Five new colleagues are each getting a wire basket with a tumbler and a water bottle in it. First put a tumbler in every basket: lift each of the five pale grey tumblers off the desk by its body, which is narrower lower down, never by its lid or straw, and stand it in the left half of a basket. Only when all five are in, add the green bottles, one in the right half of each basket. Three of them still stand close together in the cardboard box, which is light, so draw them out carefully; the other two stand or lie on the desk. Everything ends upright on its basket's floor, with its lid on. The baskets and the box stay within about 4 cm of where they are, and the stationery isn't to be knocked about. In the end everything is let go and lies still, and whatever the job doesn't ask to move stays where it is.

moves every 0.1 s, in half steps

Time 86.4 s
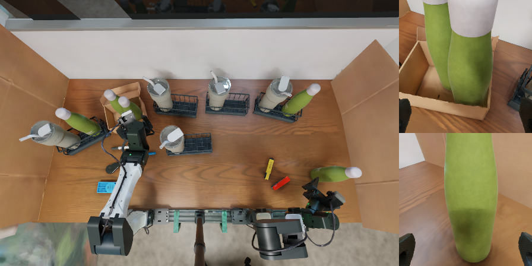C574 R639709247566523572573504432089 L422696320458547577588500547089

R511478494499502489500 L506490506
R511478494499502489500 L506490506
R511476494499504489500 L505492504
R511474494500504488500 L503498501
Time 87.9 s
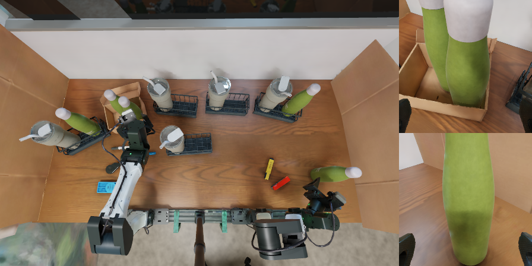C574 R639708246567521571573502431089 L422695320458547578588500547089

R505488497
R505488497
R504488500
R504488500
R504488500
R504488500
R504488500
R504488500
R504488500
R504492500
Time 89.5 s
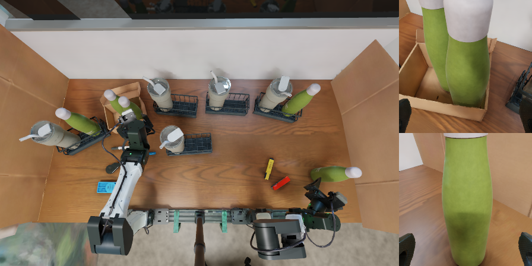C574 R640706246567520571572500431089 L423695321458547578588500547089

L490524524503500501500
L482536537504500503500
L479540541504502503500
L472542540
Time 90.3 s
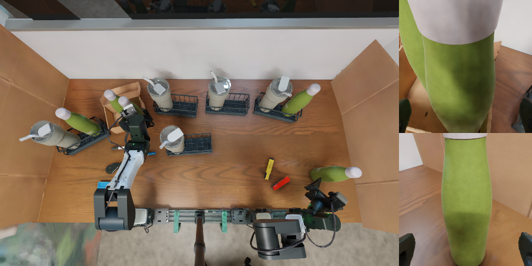C574 R640706246568520571572500431089 L418705332457544579588499548089

L481502524
L484504520
L485502518
L486500517502504504500
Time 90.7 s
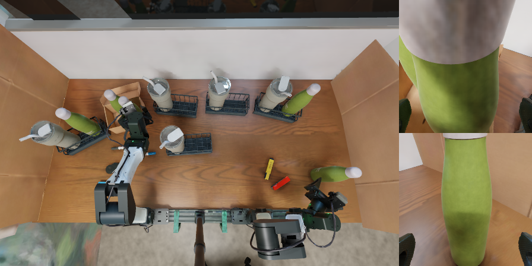C574 R640706246568520571572500431089 L417706335457544579588499548089

L485498518
L485500518
L486500512
L489498508
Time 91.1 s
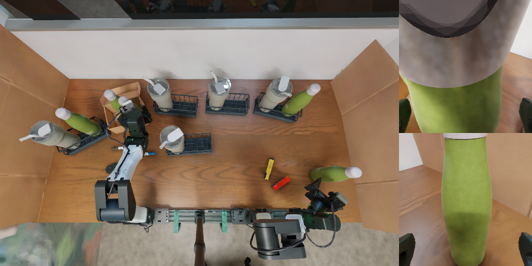C574 R640706246568520571572500431089 L416706337457543579588499548089

L491496505
L491496505
L490498503
L490498503
L490498503
L490498503
L490498503
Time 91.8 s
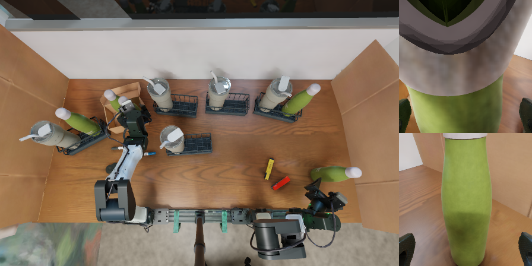C574 R640706246568520571572500431089 L415706337457543580588499547089

L493500504
L498500501
hold
hold
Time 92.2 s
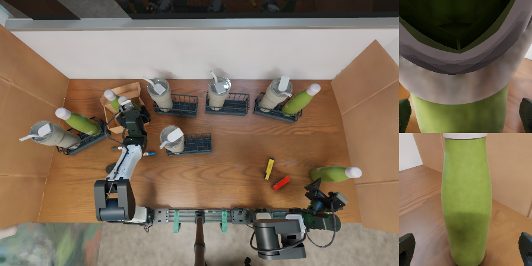C574 R640706246568520571572500431089 L415706338458543580588500547089

hold
L500498500502500499460
L500500500502500499460
L500500500500500500460
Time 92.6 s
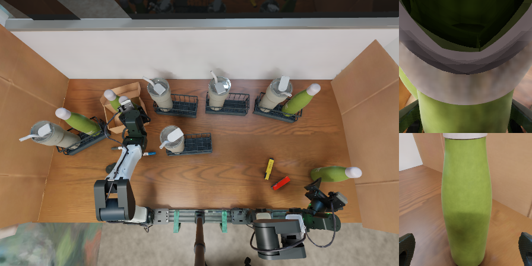C574 R640706246568520571572500431089 L414706338458543580588500547064

L500500500500500500460
L500500500500500500460
L500500500500500500460
L501474502504500500490
L500446504509500500490
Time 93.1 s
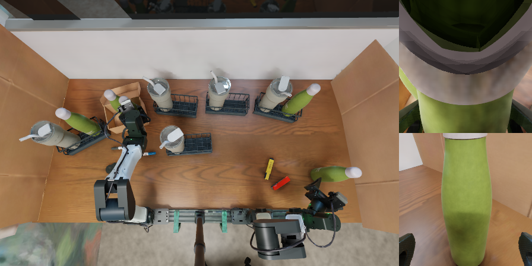C574 R640706246568520571572500431089 L415706338458543580588500547064

L500420504512500500490
L500394504516500500490
L499368503521500500490
L500346500523500501490
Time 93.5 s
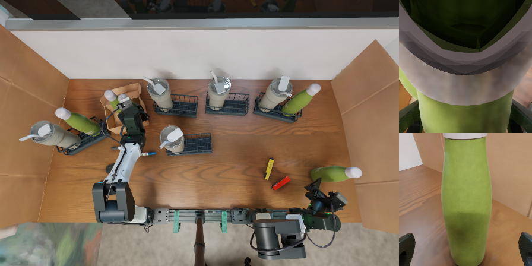C574 R640706246568520571572500431089 L415702338458546578589501546064

L499328498524500503490
L498320496524500503490
L500326491523500501490
L500332488522500502490
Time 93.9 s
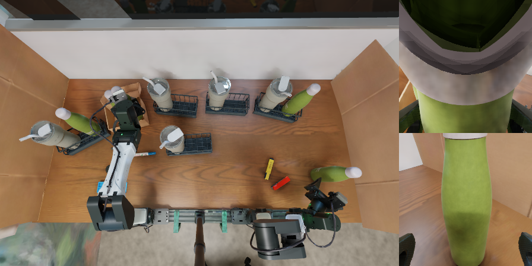C574 R640706246568520571572500431089 L415685338459545579589501546064

L510346481521500500490
L518356474520500503490
L542368464519502501490
L560374456520504503490
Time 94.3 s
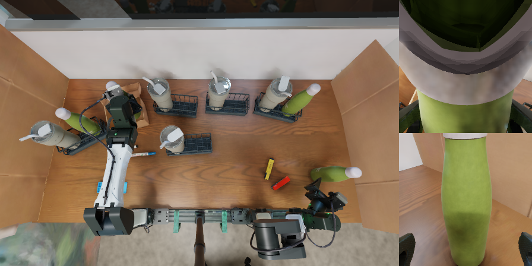C574 R640706246568520571572500431089 L418674336460546580590502544064

L587384450522504502490
L597392445522502502490
L604408443522500499490
L604418443522496499490
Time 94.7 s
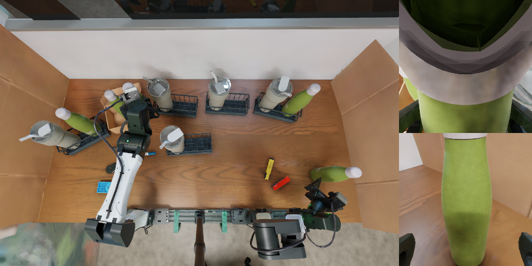C574 R640706246568520571572500431089 L437667330466544583593503536064

L603430451522494499490
L600438457520492498490
L591436478520490496490
L588436498521488493490
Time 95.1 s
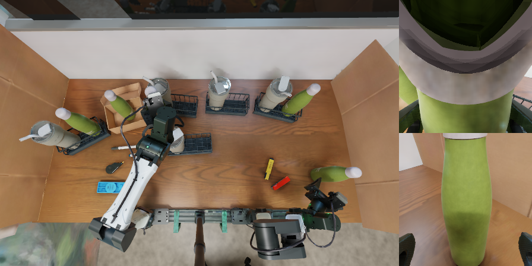C574 R640706246568520571572500431089 L457663326470541586595503532064

L580448525519486492490
L574464539516486491490
L562470555517484489490
L553470560520482487490
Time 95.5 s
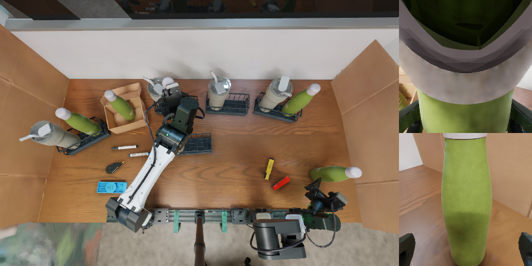C574 R640706246568520571572500431089 L472662336469539587594500534064

L545478557522482486490
L539488551524480485490
L530500538521482489490
L524506528518484490490
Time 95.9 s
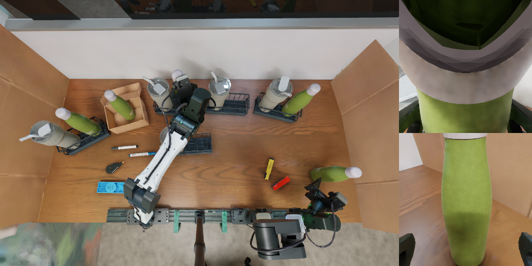C574 R640706246568520571572500431089 L479668346466536587592494538064

L514504513511486496490
L508498507510488497490
L503484501510490497490
L501476497511492496490
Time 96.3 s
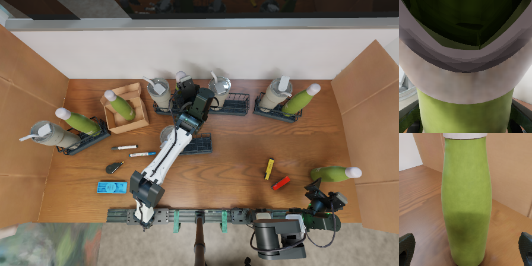C574 R640706246568520571572500431089 L481674349464537586592496540064

L501466493511492496490
L501464493511492496490
L500464491511492496490
L500466491511492496490
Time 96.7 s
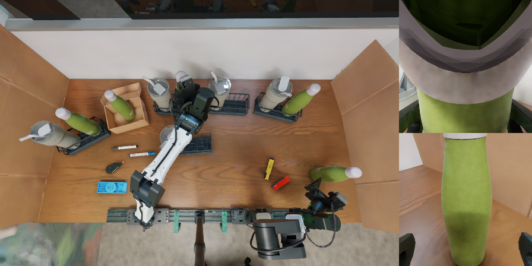C574 R640706246568520571572500431089 L481674349465537586591495540064

L498468492510492497490
L500468491510492497490
L500468491510492497490
L497468490510492497490
L497468490511492499490
L499468489511492499490
L497470490511492499490
